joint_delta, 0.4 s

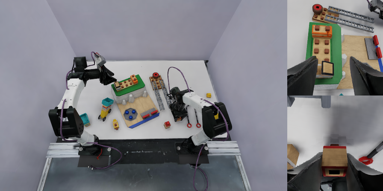R joints 19 90 51 -54 0 5, 189 -236 31, -4 -2 -100, 23 -97 1, 31. L joints 5 90 78 -28 67 28, 376 183 259, 36 -90 -26, -90 -41 17, 54. Camera -173 14 950, 51 -2 -86, -1 -100 1

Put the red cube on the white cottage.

R540395563426508493486 L427459516457519293499
